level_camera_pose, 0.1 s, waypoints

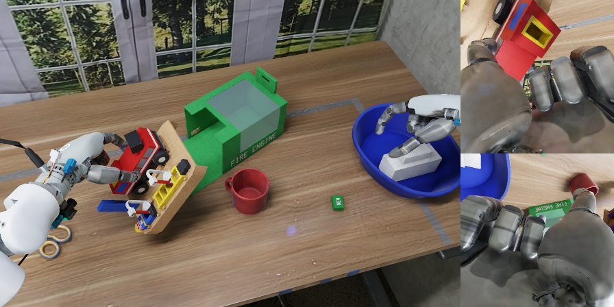R 324 629 514, -44 88 -19, 10 -16 -98, 58, tips -63 -128 235, -60 -198 237, -23 -143 136, -2 -144 133, 17 -151 126. L -203 656 476, 44 87 20, -47 3 88, 51, tips -83 133 221, -85 198 222, -45 148 126, -24 150 123, -4 157 116. Camera 852, 0 79 61, 100 0 0
R581657378456588481510484402058t500500500i500500500m500500500r500500500l500500500 L449664369544587520453503588051t500500500i500500500m500500500r500500500l500500500

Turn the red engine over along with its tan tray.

R578656377457589483511486402060 L448663368546586521454503589005
